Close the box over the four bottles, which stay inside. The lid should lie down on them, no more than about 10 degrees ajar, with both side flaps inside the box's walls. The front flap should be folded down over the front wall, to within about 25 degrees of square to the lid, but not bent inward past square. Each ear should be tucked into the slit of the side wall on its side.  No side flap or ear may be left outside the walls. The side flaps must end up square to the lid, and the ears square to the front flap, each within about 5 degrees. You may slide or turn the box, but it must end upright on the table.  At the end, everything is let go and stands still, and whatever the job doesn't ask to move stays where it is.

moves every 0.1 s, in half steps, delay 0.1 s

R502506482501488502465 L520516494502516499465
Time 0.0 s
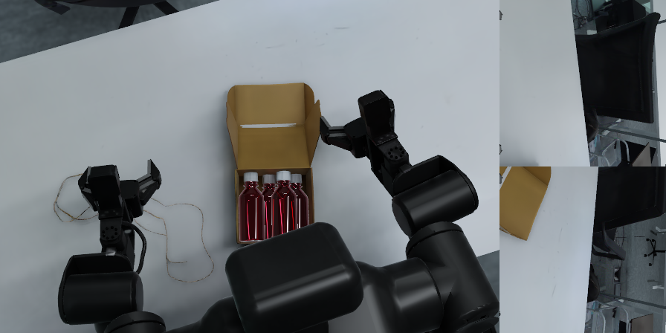C581 R544800331468561572592501540107e591789222 L436797303490558581599501511107e448790185

R504514464503476503465 L540530489502530499465
R513528454502474500460 L544548478498536500460
R511532451500474500460 L548546480500536498460e432446439
R509536451500472502460e588424457 L546548480500536498460e435448454
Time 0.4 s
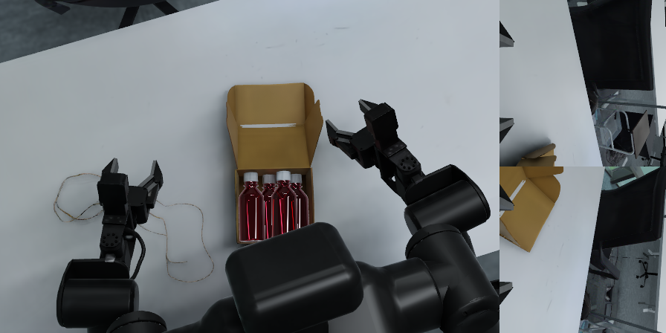C581 R544802323453557567583502556058e603780214 L445803301511554583599500487058e440783176

R509536453500472502460e580424467 L546548478500538498460
R511540451500474500464 L546546480500536498464
R509538453500474502477 L546546480500536498477
R508542450500472502485 L547544482500536498485
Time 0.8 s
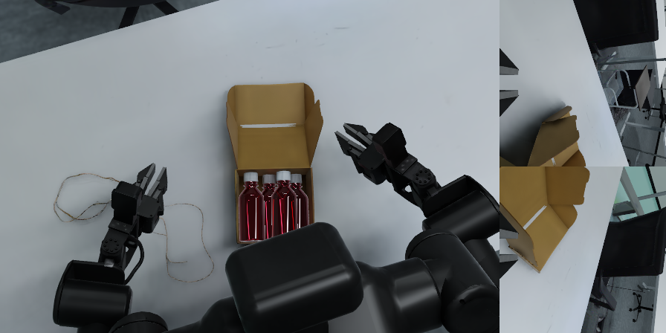C581 R544807316440554559571503570012e614769208 L454810298532552579593498464011e430776172

R509540455500472502494 L545546482499536498494
R503544453499474504500 L547542484501536496500
R500544457499474504500 L544540488501536496500
R494548454499472504500 L544540488500536498500
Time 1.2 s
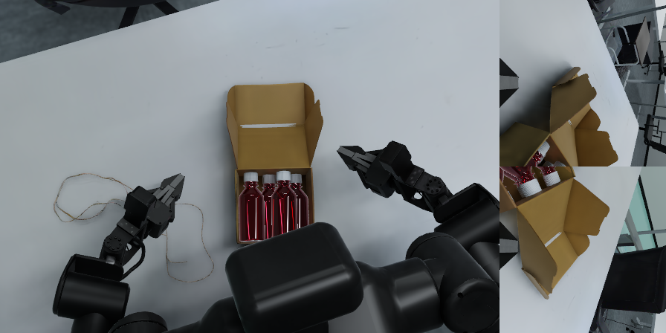C581 R544815305426551544553504585000e621761208 L465819294556550566578496438000e422774175

R492548455499472504500 L544538490500536498500
R488550456497476503500 L544536490501534496500
R487542466499480504500 L535532492500528498500
R488532473499482504500 L528526494500522498500
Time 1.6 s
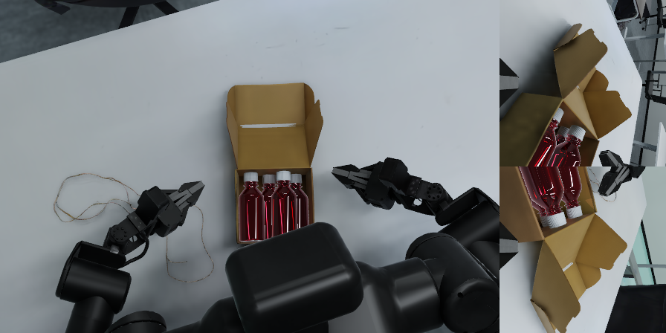C581 R542823298419549531538506592000e623761211 L473825292570549553563495422000e418775182

R492528480500486502500 L522518495500518498500
R493522486502488500500 L517516498500514498500
R493518488500490502500 L515512499500512500500
R494514490500494502500 L511508498500510500500
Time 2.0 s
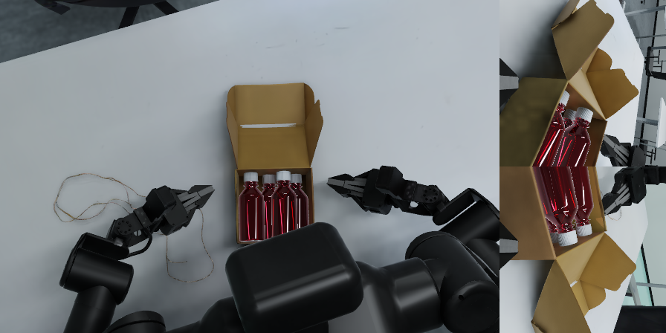C581 R540828294415548523529506596000e624762214 L478829291576548544552494415000e417777186

R496512491500494500500 L510506500502508499500
R496510491 L508508500500506498500
R496510493500494502500 L511508498500506500500
R496510493500494502500 L510506500500506500500
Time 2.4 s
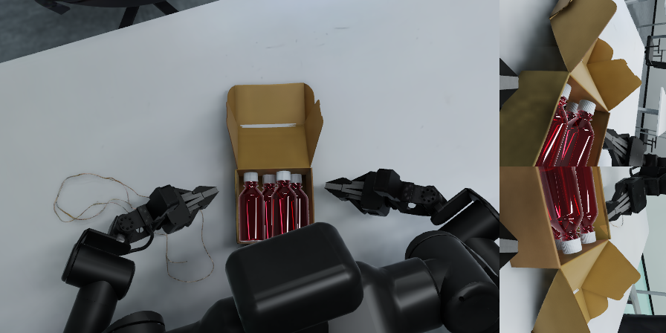C581 R539830292414547519525506597000e624763215 L480831290579547539547494412000e417778189

R497510495 L508504500
R499504498
hold
hold
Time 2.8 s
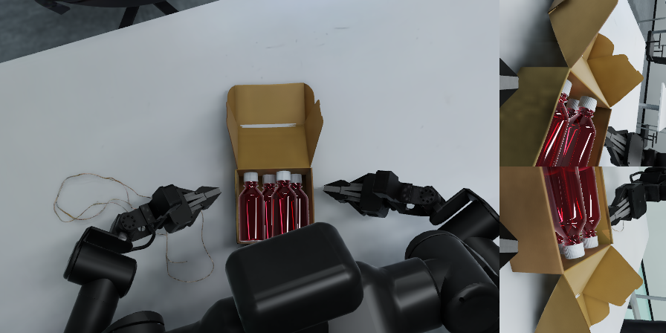C581 R539831291413547517523507597000e623764216 L481831290580547537545494411000e418779190

hold
R484510508 L523512507
R466520515 L546522513
R464514512 L547516509
R472504506 L532506503
R483502504 L516502504
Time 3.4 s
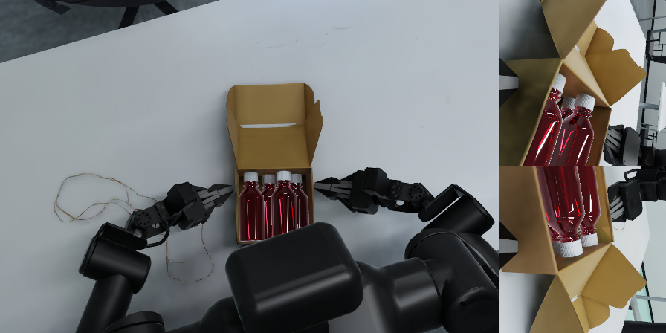C581 R533834293414547517523507597000e621768218 L489835292580547538545494411000e422782192

R488498506 L509500506
R492498519 L506498518
R493498529 L508498529
R494496542 L506498543
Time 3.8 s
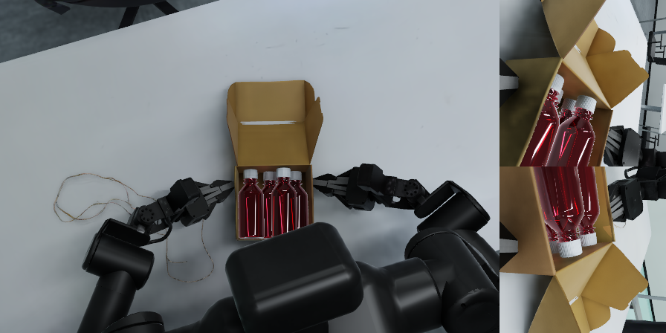C581 R533834296414548518523507597000e620770220 L489835295579548538546494411000e423784194

R494496550 L507496549
R494496552 L507496551
R492496550 L507496549
R493496537 L505496538
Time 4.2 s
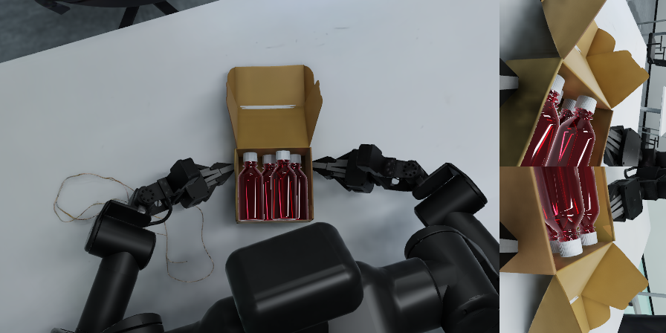C581 R532835307414548518524507597000e619774227 L488835306579548538546494411000e425787203

R495494530 L506496528
R512494519 L490494516
R529490515 L473492512
R541486534 L462486532498504500500
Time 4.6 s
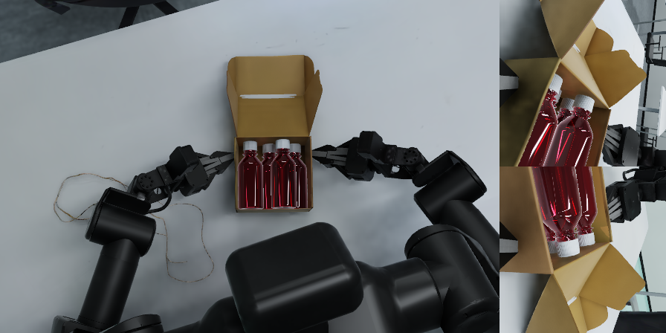C581 R533833311413547517523507597000e618775231 L488834309580547537545494411000e426788208

R542482551497502497500 L459480552496504501500
R527486541 L473480545
R518482545497502497500 L483480547498504501500
R516480555493502496500 L487480556493506503500
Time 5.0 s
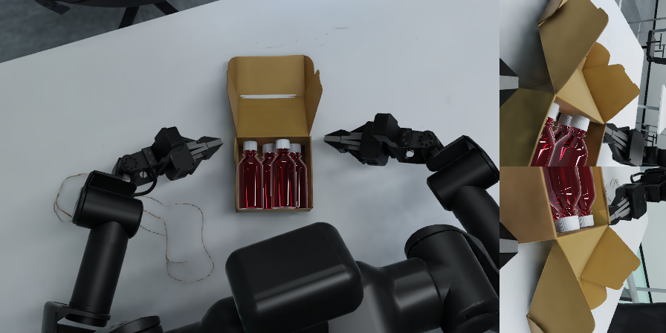C581 R540830319414548516524510597000e620775237 L481831318581548532542491410000e424787218

R520470572495504497500 L483470574493506503500
R516472572495504497500 L487470571493508503500
R510474570495504497500 L487472571493506503500
R506474561495504497500 L491474564495506503500
